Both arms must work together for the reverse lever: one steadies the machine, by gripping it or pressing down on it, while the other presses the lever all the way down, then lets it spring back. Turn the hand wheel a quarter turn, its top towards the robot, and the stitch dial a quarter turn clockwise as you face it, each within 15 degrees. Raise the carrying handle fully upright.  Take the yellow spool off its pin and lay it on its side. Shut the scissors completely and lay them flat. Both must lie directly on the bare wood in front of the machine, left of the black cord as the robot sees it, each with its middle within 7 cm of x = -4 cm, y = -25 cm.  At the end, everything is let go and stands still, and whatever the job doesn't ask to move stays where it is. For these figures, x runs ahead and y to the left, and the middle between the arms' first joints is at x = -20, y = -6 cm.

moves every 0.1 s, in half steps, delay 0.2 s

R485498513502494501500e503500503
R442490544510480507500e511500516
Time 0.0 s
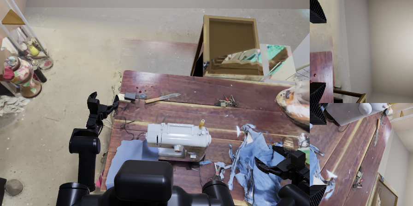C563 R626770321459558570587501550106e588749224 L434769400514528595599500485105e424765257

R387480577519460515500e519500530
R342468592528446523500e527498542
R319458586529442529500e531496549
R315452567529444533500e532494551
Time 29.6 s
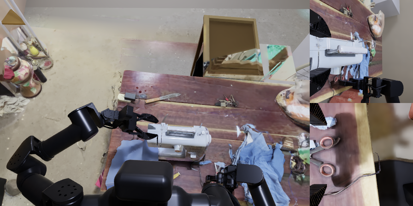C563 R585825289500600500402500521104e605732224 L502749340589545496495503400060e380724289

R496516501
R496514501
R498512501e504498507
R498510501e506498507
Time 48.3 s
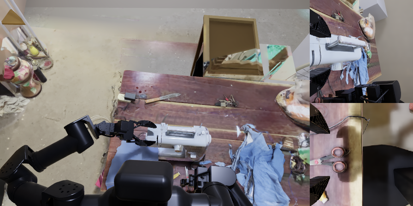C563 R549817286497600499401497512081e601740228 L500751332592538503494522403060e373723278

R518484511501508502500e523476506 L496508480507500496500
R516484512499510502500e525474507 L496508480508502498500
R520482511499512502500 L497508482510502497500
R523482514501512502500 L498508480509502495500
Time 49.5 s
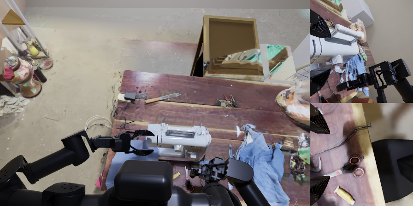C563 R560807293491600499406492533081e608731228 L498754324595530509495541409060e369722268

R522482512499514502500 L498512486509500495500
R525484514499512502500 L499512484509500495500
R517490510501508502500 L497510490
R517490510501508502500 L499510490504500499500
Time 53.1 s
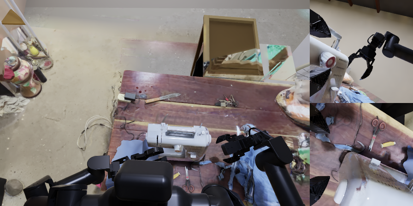C563 R581781323465593504470485594081e618717237 L513768315594480529529590467060e387748260

R492492521496514507500 L514514498513496494500
R494492521498512507500 L512514499511496495500
R495494518497512505500 L513512500509496495500
R494492516495512506500 L512514499509496495500
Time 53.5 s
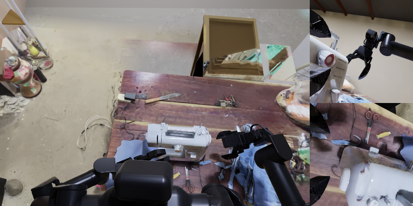C563 R580780328461592506482486597081e618717239 L516770315592473529534591477060e392751261

R494492516497510505500 L510510499509498495500
R496494516497510505500 L510510499508498498500
R495496512497508505500 L508508500508498498500
R496496509499506502500 L506506498505498496500
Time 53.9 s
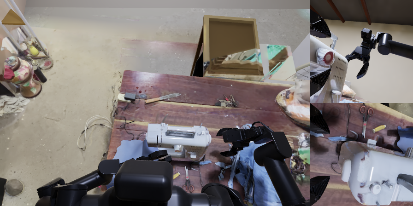C563 R579778331458591507490488599081e619717241 L518772315590468529538591484060e396754261

R496496509499506502500 L506508498504498499500
R495496510499506502500 L506508500506498498500
R495496510499506502500 L506506500505498496500
R494496508499506504500 L506508500506498498500
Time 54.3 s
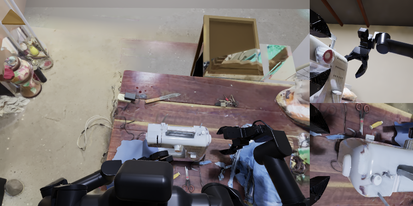C563 R579778333457590508495489599081e619717243 L519773315589465529540591488060e398755261

R494496508499506504500 L506506498506498498500
R496496507497506503500 L506506498
R496496509497506503500 L506506498503498497500
R496496509499506502500 L506506500506498498500
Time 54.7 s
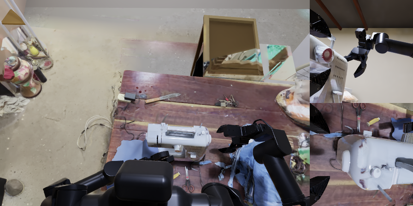C563 R578777334455589508499490600081e619716244 L520774315588463529541591492060e400757262

R496498509499506504500 L508508500506498498500
R494498508499506504500 L506506500506498498500
R496498509499506502500 L506506498506498498500
R497498505 L502504499
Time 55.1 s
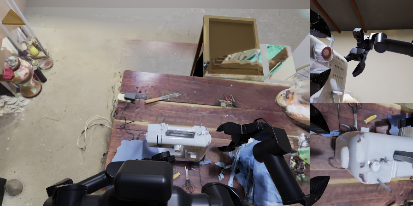C563 R578776336454588510504491600081e619716245 L521775315587460529543590496060e403758262

hold
hold
hold
R492504500500500500485 L507498504
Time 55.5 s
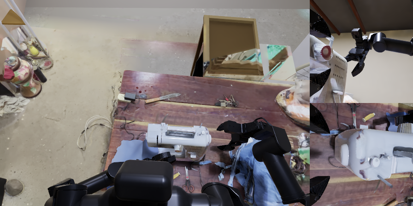C563 R578776337454588510505492599081e620716246 L522775315587459529543590498060e404758262

R486510502500500500485 L512496507
R484512501498498501487 L514494511
R485510500498498501494 L511496509
R490508501 L511496509
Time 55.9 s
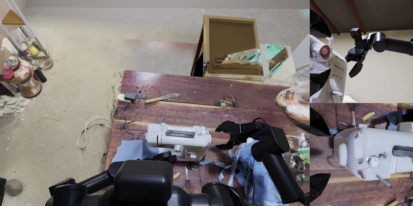C563 R575778337454588510505492600067e620716246 L524775316587459529543590498060e405759263

R490508501 L510496507
R490508501 L508496506
R490508501 L508496506
R492504502 L506496505
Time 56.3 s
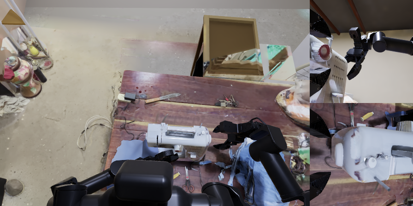C563 R574779337454588509505492600066e620715247 L525774318587459529543590498060e406759264

R492504500 L506496505
R492504500 L506496507
R492504500 L509496508
R492504500 L507498508
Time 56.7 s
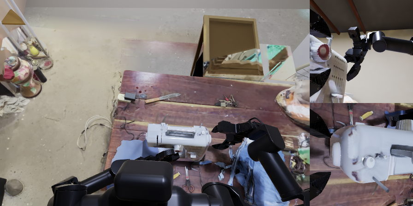C563 R572781338454588509505492600066e620715248 L527773319587459528543590498060e407759264

R490504501 L506496507
R490504501 L508496506
R492502500 L508496506
R492504500 L506496507
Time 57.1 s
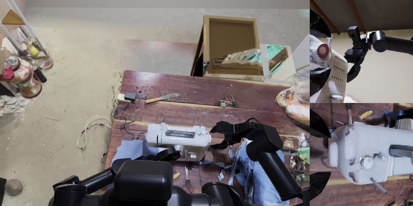C563 R571781338454588509505492600066e620715249 L528773320587459529543590498060e408760265

R490504501 L506496507
R494502500 L504498505
hold
hold
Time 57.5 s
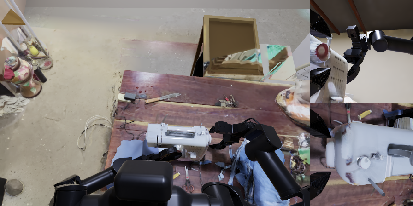C563 R570782338454588509505492600066e620715249 L529772321587459528543590498060e409760266

hold
hold
R498500501500500500470 L500498500499502498467
R498500501500500500470 L500498500499502498467
R500500500500500500476 L501500502500500500473
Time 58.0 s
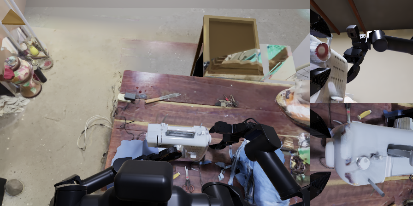C563 R570782338454588509505492600061e620715250 L529772321587459528544590497054e409760266

R500500500502500499488 L500500500500500500488
R500500500502500499488 L500500500500500500488
R500500500501500502488 L500498500500500500488
R501500502515500500490 L500500500500500515490
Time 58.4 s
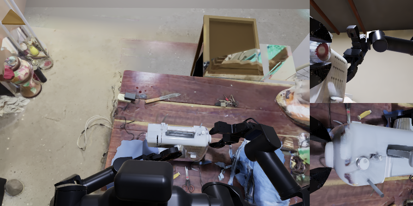C563 R569782338454588509505492600048e620716248 L529772321587459528544590497040e408759266

R499500504531500499490 L502502499503500530490
R499498502537502499490 L501502498502500537490
R501500502537502499490 L499502498502500537490
R500500500535502500490 L499502498502500537490
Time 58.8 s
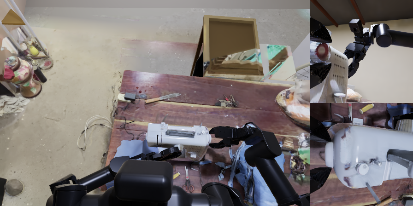C563 R570782339455586524504475597048e617720240 L530772321592474528528596498040e403757265

R500500500535502500490 L499502496502500537490
R500500500535502500490 L499504496502500537490
R499500498535500500490 L499504496502502535490
R499500498535500500490 L499504496502502535490
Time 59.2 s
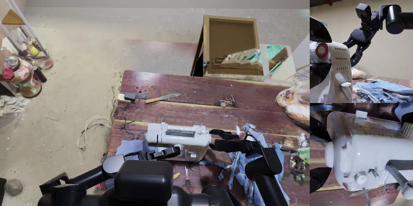C563 R570782340455577546504450587048e610726226 L530773321596498528502600500040e396754265

R499500498535502500490 L499504496502500537490
R499500498535502500490 L499504496501500537490
R499500498535502500490 L499504496501502537490
R499500498535500500490 L499504498502502537490
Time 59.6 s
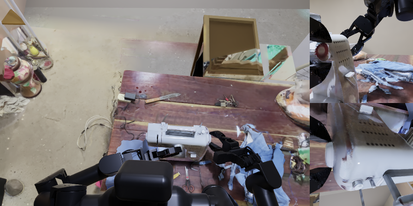C563 R570781340456563565503429571048e602729216 L530773321593523528476597501040e394751267

R500500500535500500490 L499504498502500537490
R500500500535500500490 L499504498502500537490
R498498501535502500490 L499504498502500537490
R498498501534502501490 L499504498502500537490
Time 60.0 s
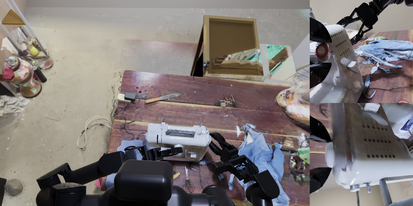C563 R570780341457544579501413549048e595732210 L529774321584546528451587502040e397751273

R498498501534500501490 L498504501502500537490
R498498501535500500490 L498504501502502537490
R499498502535500500490e464536506 L498504501502500537490
R499498502535502500490 L499502502502500537490
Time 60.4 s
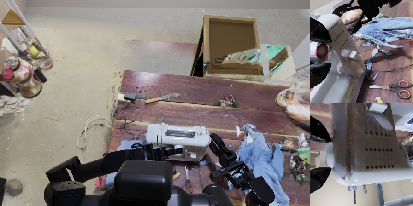C563 R570780340457523587500403525048e589737209 L529774321569566529430571503040e405752281

R499498502536502502490 L499504502502500537490
R499498502536500502490 L499504502502500537490
R499498502535500500490 L497504503502500537490
R499500502521500500490 L499502502502500522490
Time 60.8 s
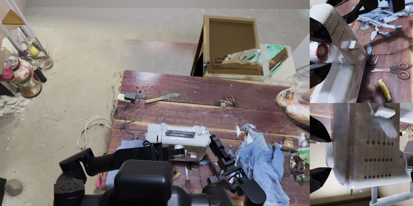C563 R570779341457499590500400499048e583743211 L529775321549582530414551504039e416752289

L499502502500500508490
hold
hold
hold
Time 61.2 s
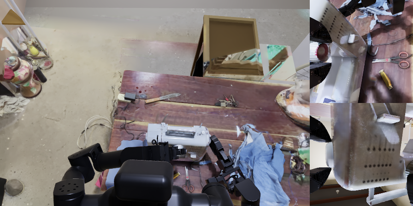C563 R570779341457491590500401489048e582746213 L529774321542586530410542504039e422751294

L498504501
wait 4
R498502501498500501516 L500502500500500500519
R498502501498500501516 L500502500500500500519
R498502501500500500514 L500502500500500500516
R498500501500500500506 L501498498502500499507
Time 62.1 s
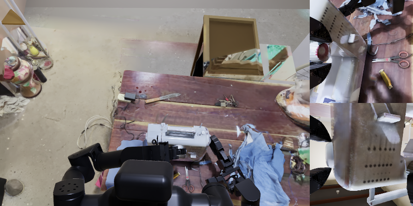C563 R570779341458491590500401490057e582746213 L528775321541586530409542504051e422751294

hold
hold
hold
hold
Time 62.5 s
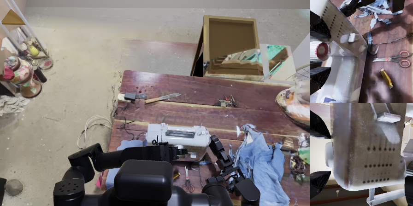C563 R570779341458491590500401490063e582746213 L528775321541586531409542504057e422751294

R505502488496500499500 L495490497499502496500
R512504478493500498500 L488480495498502494500
R517506472493500498500 L484474496498500494500
R522506475493500498500 L486474494498500494500e474484512
R522506475493498498500 L484474494498500494500e471480515
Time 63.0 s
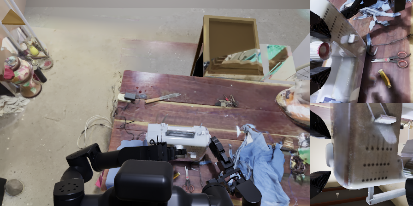C563 R571779338457494590500400493063e582744211 L527772320544585529410544505057e419750294

R522506475493500498500 L484474496500502494500
R519504478493500498500 L488478495
R510508476493500498500 L487480504498502494500
R505508474493498496500 L487480506496502495500
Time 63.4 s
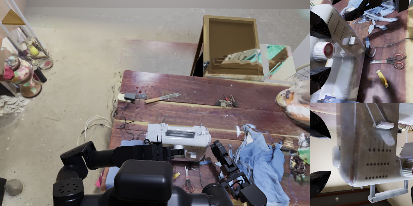C563 R574781333457499590499400498063e584740208 L524768318547584528412548505057e414748295

R502510470493498496500 L483478513496502495500e470476513
R502510470493498496500 L486478510496504493500e469474515
R500510471493498496500 L482478516496502495500
R502512470493500496500 L483478513496502495500
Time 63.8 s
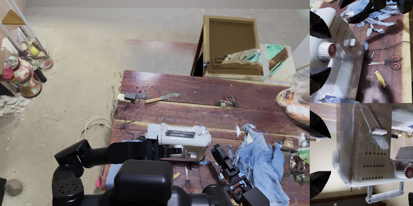C563 R573782328455504589497400503063e584737205 L521765319551583523414552505057e409745296

R502510470493500496500 L485476513498502492500
R500512471491498496500 L484480515496502493500
R498512471491498496500 L482482518496504495500
R496510472493498496500 L481484522496502495500
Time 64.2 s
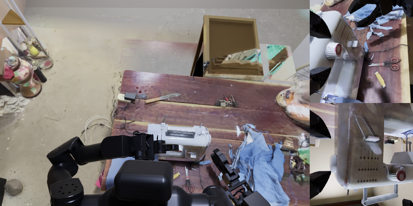C563 R573784322454510588495400508063e584733201 L518761320555581518417556505057e404742296

R496510472493498496500 L480484523496502495500
R496512472490498495500 L480484523496502495500
R498512471490498495500 L480484525496502495500
R499508475493498496500 L483486522496502495500
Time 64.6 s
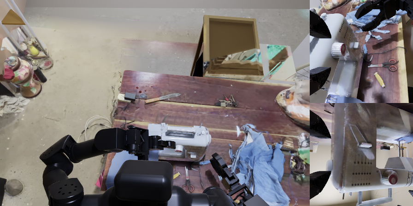C563 R571787317453516587492401514063e583730198 L515758322559580513419559505057e399739296

R491510482493498496500 L481490522
R480512489492498494500 L480492525497500497500
R476510490492498494500 L478492525497502497500
R474510491490498495500e503480489 L477494528497502497500
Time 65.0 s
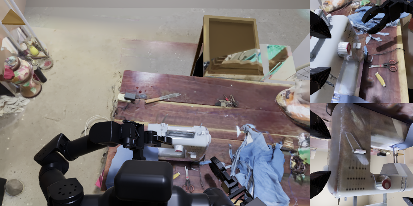C563 R569789313452523585489403520063e583727196 L511756325562578510421561504057e396736296

R474512491490498495500e505478490 L479494527497500497500
R472512489490496495500 L479494527497500497500
R483506492493498498500 L487494518
R483504499495500497500 L489500518
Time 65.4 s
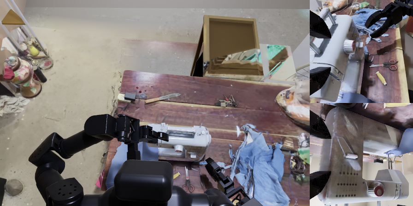C563 R563791311452530582485405526063e582725194 L507755329564577506423564504057e393733296

R480508502494500495500 L490504515
R474508503494498495500 L487506518
R478506504494498495500e509494502 L489506518
R480504504495498497500e511492501 L488504516
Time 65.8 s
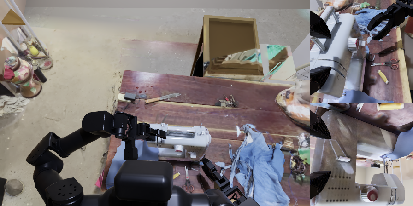C563 R559793311452535580482406530063e582724193 L505756332564577506423564504057e392732295

R479506500493498498500 L490504515
R482506501495498497500 L492502515
R484504503497500497500 L491502513
R488504503497500497500 L491502513
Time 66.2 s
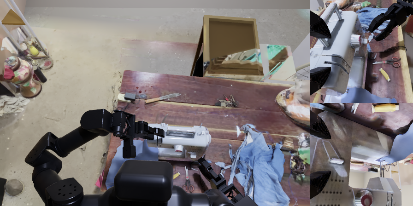C563 R555794312451539578480408533063e582724193 L503757334564577506423564504057e391732295

R490502503e509496502 L493502510
R493502506e512498505 L496502507
R491504505 L499504504
R493506506498500501500 L499504504
